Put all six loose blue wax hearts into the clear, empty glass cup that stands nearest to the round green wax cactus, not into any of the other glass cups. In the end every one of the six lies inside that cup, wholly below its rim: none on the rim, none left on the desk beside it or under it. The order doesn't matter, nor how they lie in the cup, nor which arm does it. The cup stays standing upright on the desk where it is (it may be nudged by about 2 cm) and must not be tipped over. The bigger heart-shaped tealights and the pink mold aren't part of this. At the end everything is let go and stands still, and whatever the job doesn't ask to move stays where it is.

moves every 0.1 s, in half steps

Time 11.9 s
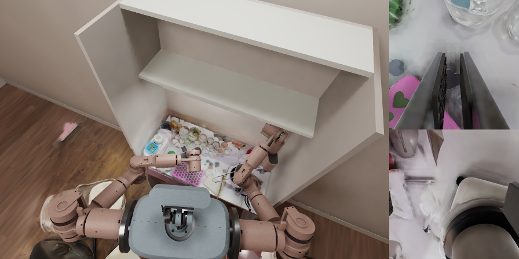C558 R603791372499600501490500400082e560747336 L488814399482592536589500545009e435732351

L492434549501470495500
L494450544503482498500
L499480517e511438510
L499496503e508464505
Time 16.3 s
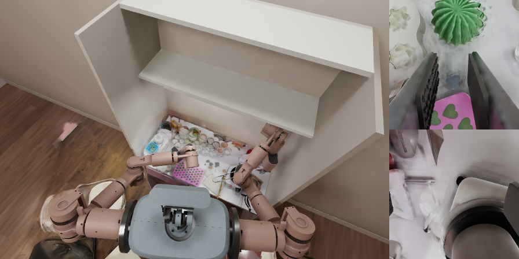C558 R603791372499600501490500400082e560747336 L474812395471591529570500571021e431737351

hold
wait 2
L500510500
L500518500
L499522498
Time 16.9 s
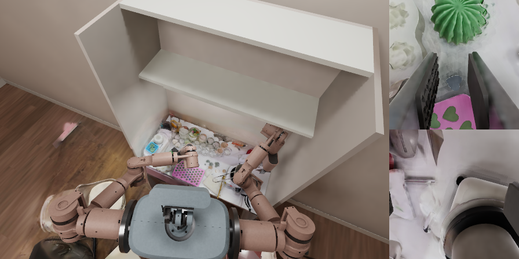C558 R603791372499600501490500400082e560747336 L474814395471591528570500572021e431738350

L502520499
L500520500e498494504
L500520500e499492505
L498516501
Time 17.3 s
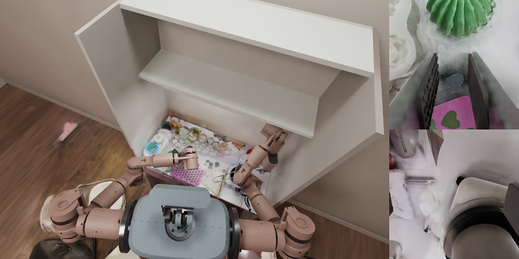C558 R603791372499600501490500400082e560747336 L474818395471591528570500571021e432738350

L500512500
L500506500500500500486
L500502500500500500486
L500500500500500500495e496488509
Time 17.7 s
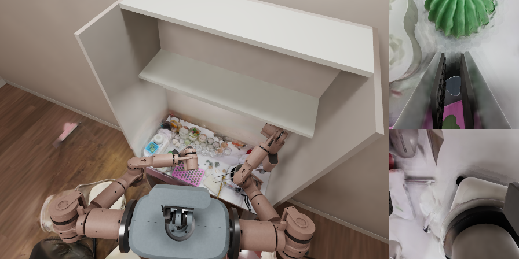C558 R603791372499600501490500400082e560747336 L474819395471591529570500571010e432737350

Le497484511
L503476510
L509454515
L530442542502516499500
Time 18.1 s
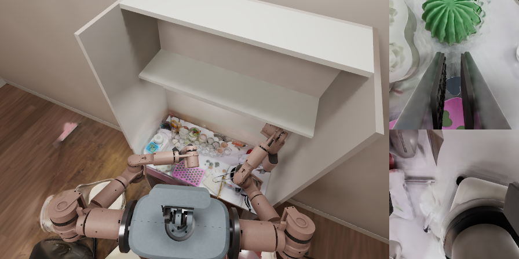C558 R603791372499600501490500400082e560747336 L475814398472591529572500569010e433733352

L547442565502532499500
L548446567502536499500
L544452560502536499500
L525472534502518499500e507456512
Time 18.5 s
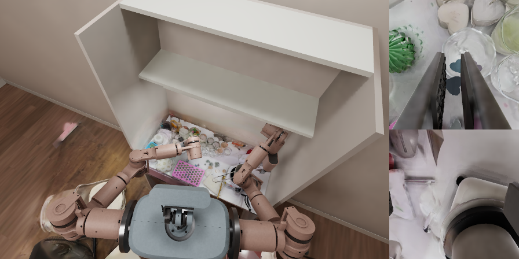C558 R603791372499600501490500400082e560747336 L484804410480591535587500550010e436724353

L507488512e502476508
L501496502
hold
hold
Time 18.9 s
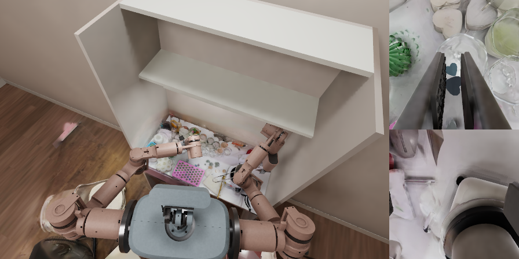C558 R603791372499600501490500400082e560747336 L484804410480591536587500549010e437722354

hold
hold
hold
hold
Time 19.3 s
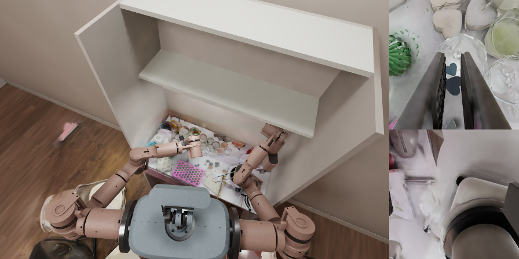C558 R603791372499600501490500400082e560747336 L485803410480591536587500549010e437721354

hold
L494504506
L488510514
L486512520
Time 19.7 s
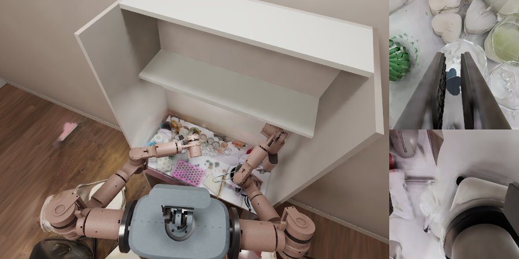C558 R603791372499600501490500400082e560747336 L484804412480591536587500549010e436721354

L486512520
L492506510
L492506510
L491508512e496490505
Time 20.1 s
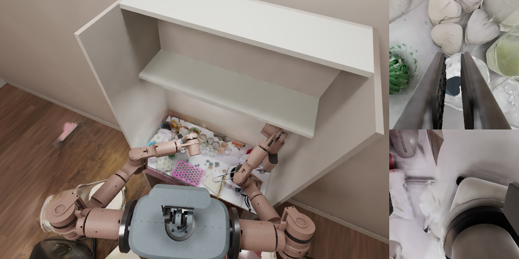C558 R603791372499600501490500400082e560747336 L482806415480591536587500549010e436722354

L492508510e498488504
L495502508
L498504504
L500502500500500500514
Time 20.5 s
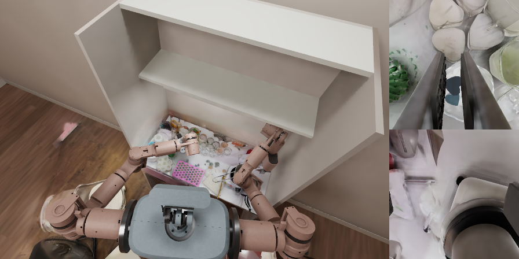C558 R603791372499600501490500400082e560747336 L481807416480591536587500550014e436721355

L500500500500500500514
L502494496500508500506
L504486495500516500500
L512472486500528500500
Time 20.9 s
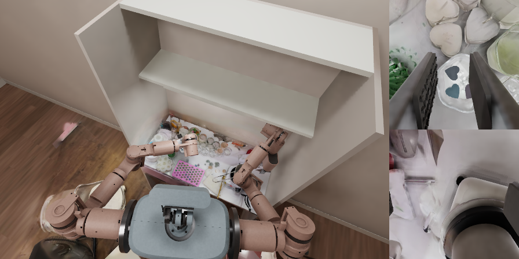C558 R603791372499600501490500400082e560747336 L482805414483591537591500542023e433720357

L519458477500536500500
L511472487500522500500e474472518
L500490500e493482507
L498498504
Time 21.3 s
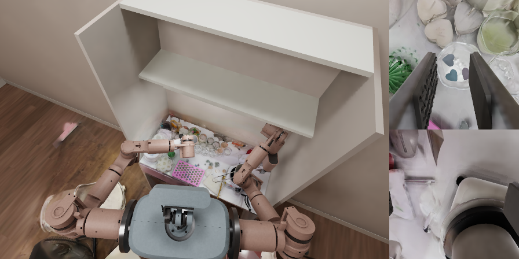C558 R603791372499600501490500400082e560747336 L484801412488591539596500530023e427716360

hold
hold
L503506493498506501500e496506500
L509520480497522502500e485522502
L517534466494542501500e466542502
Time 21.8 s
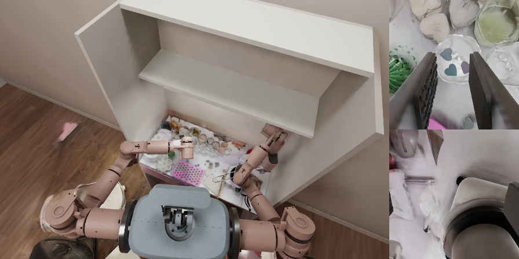C558 R603791372499600501490500400082e560747336 L485803410492592539598502518023e425719360

L523542453494556501500e453560500
L527540444496560500500e446570496
L528532443498560497500e444572492
L525520449501554495500e444566489
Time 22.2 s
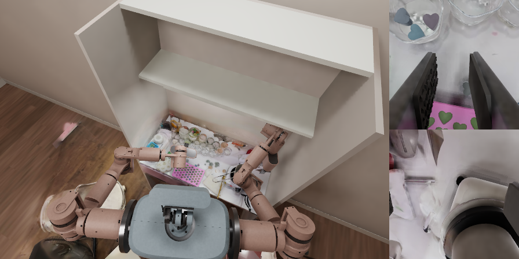C558 R603791372499600501490500400082e560747336 L492809399509592537596501473023e415731360

L518510461504542495500e453554489
L509504476504526495500e470534490
L503502489501510497500e485516495
hold
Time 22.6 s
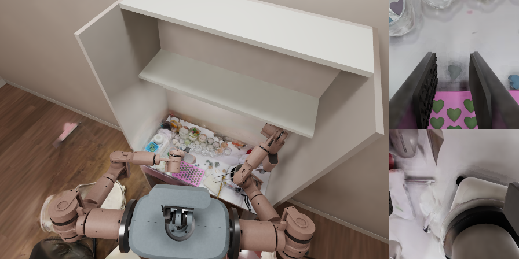C558 R603791372499600501490500400082e560747336 L494810395517591537591500458023e410738358

hold
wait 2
L501510502
L501522502
L500526500
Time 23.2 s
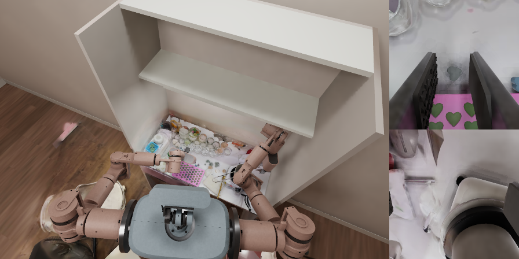C558 R603791372499600501490500400082e560747336 L494813395517591537591499458023e410739358

L500528500
L500526500
L500526500
L500520500
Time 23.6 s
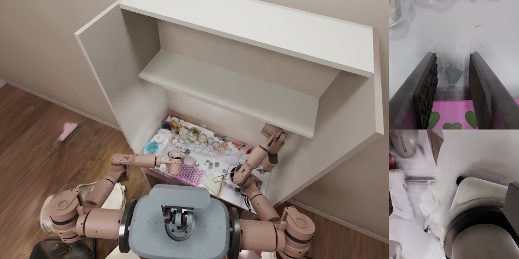C558 R603791372499600501490500400082e560747336 L494818395518591537591499458023e410741356

L500514500
L500506500500500500484
L500502500500500500484
L500500500500500500494
